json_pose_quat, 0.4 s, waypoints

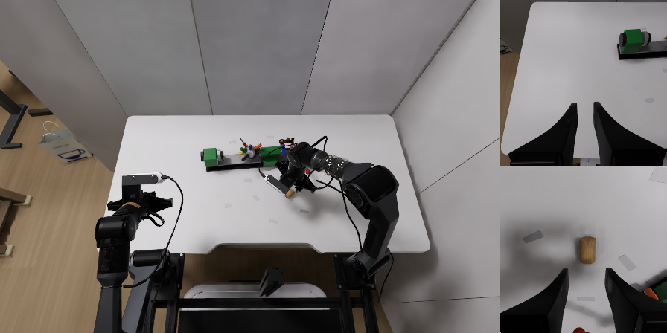R 279 -126 68, -4 -4 -100, 65 76 -5, 39. L 168 317 260, 64 4 -77, 6 -100 -1, 17. Camera -126 32 1012, 46 0 -89, 0 -100 0
{"right": {"position": [0.279, -0.126, 0.068], "rotation": [0.011, -0.344, -0.938, 0.024], "gripper": 0.039}, "left": {"position": [0.168, 0.317, 0.260], "rotation": [0.012, -0.940, -0.026, -0.341], "gripper": 0.017}}

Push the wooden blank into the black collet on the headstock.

{"right": {"position": [0.280, -0.126, 0.018], "rotation": [0.005, -0.344, -0.939, 0.021], "gripper": 0.038}, "left": {"rotation": [0.013, -0.940, -0.025, -0.341], "gripper": 0.018}}
